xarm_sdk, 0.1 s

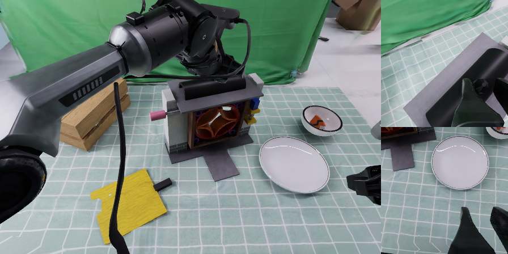R 210 -272 186, 53 7 -85, 12 -99 0, 32. L 443 -29 235, 61 -29 -74, -43 -90 -1, 34. Camera 12 29 517, 69 -2 -73, 1 -100 3
right.set_servo_cartesian([210.2, -271.8, 185.6, -179.7, -32.1, 6.8])
right.set_gripper_position(272)
left.set_servo_cartesian([443.5, -29.1, 235.2, -179.3, -42.7, -26.1])
left.set_gripper_position(289)

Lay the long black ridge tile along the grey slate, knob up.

right.set_servo_cartesian([210.2, -271.9, 185.5, -179.7, -32.1, 6.8])
right.set_gripper_position(277)
left.set_servo_cartesian([438.6, -26.9, 243.2, -179.4, -42.3, -26.0])
left.set_gripper_position(292)
